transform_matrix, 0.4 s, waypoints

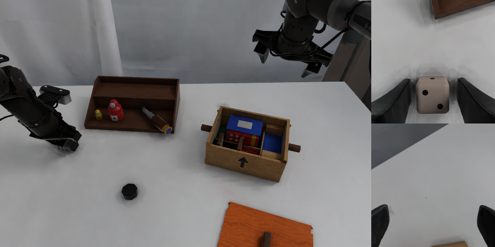R 558 -238 181, 50 -16 -85, -50 -86 -12, 91. L 458 306 19, 25 -10 -96, -36 -93 1, 48. Camera 16 -10 485, 74 1 -67, 1 -100 -1
right matrix: 0.713 -0.495 0.497 0.558 -0.484 -0.860 -0.163 -0.238 0.508 -0.124 -0.852 0.181; gripper: 0.091
left matrix: 0.899 -0.362 0.245 0.458 -0.347 -0.932 -0.103 0.306 0.266 0.007 -0.964 0.019; gripper: 0.048

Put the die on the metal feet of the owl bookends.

right gripper: 0.090
left matrix: 0.904 -0.356 0.237 0.456 -0.342 -0.934 -0.101 0.308 0.257 0.010 -0.966 0.018; gripper: 0.008
